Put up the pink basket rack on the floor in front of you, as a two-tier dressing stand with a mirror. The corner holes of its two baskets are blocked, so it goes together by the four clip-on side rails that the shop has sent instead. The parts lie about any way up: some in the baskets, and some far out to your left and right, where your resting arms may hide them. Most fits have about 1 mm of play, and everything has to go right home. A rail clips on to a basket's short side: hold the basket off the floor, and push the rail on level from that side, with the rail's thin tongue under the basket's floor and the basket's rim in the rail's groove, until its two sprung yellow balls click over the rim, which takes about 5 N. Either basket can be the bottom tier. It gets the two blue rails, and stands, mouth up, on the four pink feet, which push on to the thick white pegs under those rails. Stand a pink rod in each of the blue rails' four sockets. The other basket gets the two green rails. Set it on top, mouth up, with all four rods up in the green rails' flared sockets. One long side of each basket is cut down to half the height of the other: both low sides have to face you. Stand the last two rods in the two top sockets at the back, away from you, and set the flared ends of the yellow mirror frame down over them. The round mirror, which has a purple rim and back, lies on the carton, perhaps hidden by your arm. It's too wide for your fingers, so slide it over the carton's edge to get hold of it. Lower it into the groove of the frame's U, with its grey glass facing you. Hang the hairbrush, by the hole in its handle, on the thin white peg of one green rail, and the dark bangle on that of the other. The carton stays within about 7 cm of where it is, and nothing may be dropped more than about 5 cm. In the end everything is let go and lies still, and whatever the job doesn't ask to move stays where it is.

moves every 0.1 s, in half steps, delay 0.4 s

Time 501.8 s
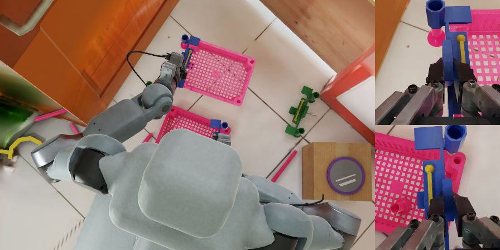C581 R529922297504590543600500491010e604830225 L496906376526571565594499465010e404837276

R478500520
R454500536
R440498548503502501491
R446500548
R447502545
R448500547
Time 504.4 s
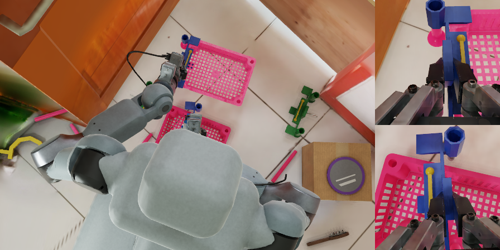C581 R507929315505589545599500489010e580844239 L496906376526571565594499465010e404837276

R497514499
R497510497
R497504497
R498504496
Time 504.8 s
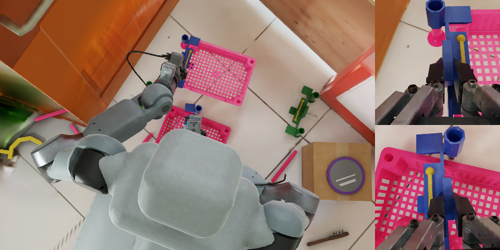C581 R507932315504589544599501489010e580844239 L496906376526571565594499465010e404837276

R498504496
R497504497
R497504497
R498504496
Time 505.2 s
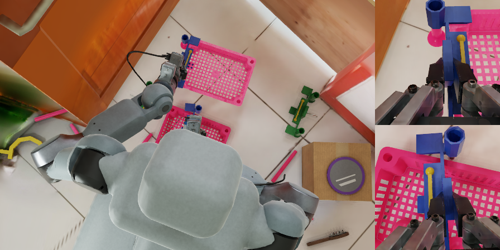C581 R507933316504589546599501489010e580844238 L496906376526571565594499465010e404837276

R498504494
R498504494
R498504494
R498504494
R498504494
R498504496
R498496496506500500491
R499488498513500499491
R498486494514500498491
R497484497516500498491
R497494497511500500491
R498504501
R500508506
R500510506
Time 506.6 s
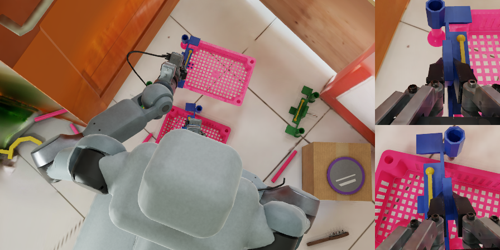C581 R507931315506584554599500489010e581844237 L496906376526571565594499465010e404837276

R500506504
R500500504
hold
hold
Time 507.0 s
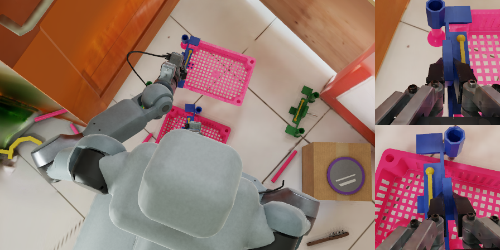C581 R507933314505584555599501489010e581844236 L496906376526571565594499465010e404837276

hold
R499470503
R499440503
R494426502501494502491
R495430504503488501491
R498456494503464501491
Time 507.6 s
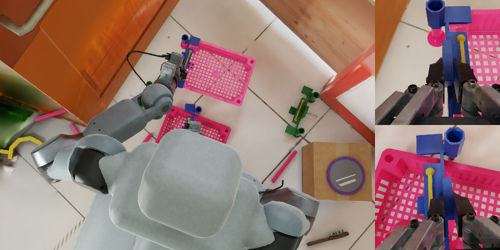C581 R507930314506584554599500489010e582843236 L496906376526571565594499465010e404837276

R493480483503442501491
R503492481502436499491
R499490481502434499491
R498488484504434500491
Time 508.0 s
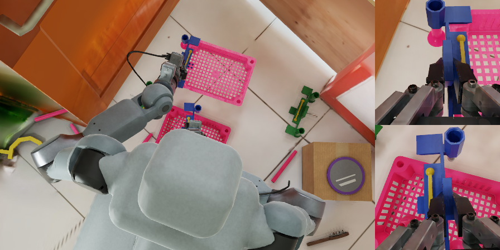C581 R505921312494584554600501508010e591838237 L496906376526571565594499465010e404837276

R501492480502436499491
R502494480502436499491e554420575
R501492482504434498491e543418584
R505494485504434498491
